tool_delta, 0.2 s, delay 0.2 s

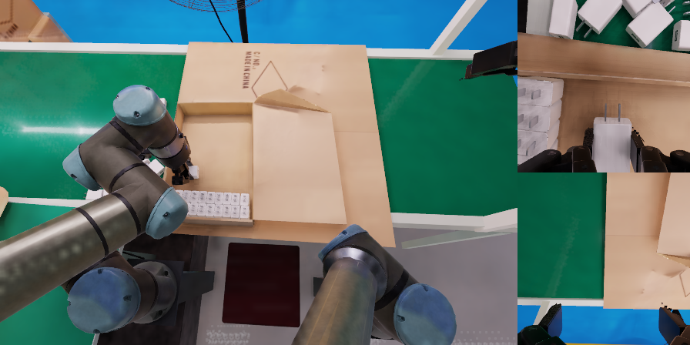R 369 323 290, 3 86 51, -100 1 4, 87. L -216 667 262, 1 100 0, -5 0 100, 34. Camera 750, -2 93 36, 100 2 0

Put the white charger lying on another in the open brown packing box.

R500500500500500500501 L500498510500501506466
